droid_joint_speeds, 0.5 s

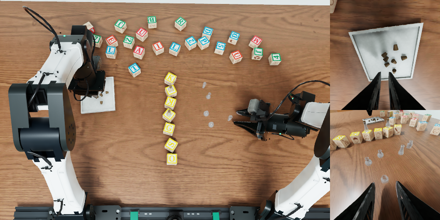R joints -20 115 47 -29 -66 -97, 298 -204 31, 28 86 -42, 95 -32 -2, 37. L joints 0 121 87 -61 0 2, 371 258 43, -8 0 -100, -1 -100 0, 16. Camera 20 42 877, 34 -1 -94, 0 -100 2

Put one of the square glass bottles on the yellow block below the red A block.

[0.00, 0.00, 0.00, 0.00, 0.00, 0.00, 0.60, 0.06, 0.02, 0.02, -0.02, 0.13, -1.13, 0.82]
